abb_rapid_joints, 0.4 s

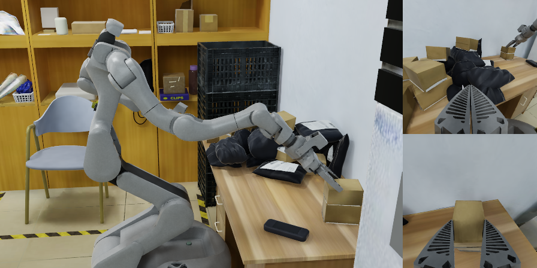R joints -33 -16 6 -71 15 -60 -8, 644 -440 146, 72 -20 -66, -27 -96 0, 79. L joints 127 40 -13 -125 -31 -2 -10, 272 236 122, 85 -40 -34, -42 -91 0, 0. Base. Camera -101 -1816 883, 15 93 -34, 99 -16 0
T_ROB_R: MoveAbsJ [-33.4,-15.6,6.0,-70.8,15.3,-60.4,-8.4], vmax, fine, tool0;
T_ROB_R: g_MoveTo 78.9;
T_ROB_L: MoveAbsJ [126.7,40.3,-13.3,-124.6,-31.4,-1.9,-10.5], vmax, fine, tool0;
T_ROB_L: g_MoveTo 0.0;
Set_base [0.0,0.0,0.0];

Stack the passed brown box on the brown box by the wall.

T_ROB_R: MoveAbsJ [-33.1,-15.7,5.8,-69.1,15.1,-59.0,-8.1], vmax, fine, tool0;
T_ROB_R: g_MoveTo 118.6;
T_ROB_L: MoveAbsJ [126.7,40.3,-13.2,-124.6,-31.5,-1.8,-10.4], vmax, fine, tool0;
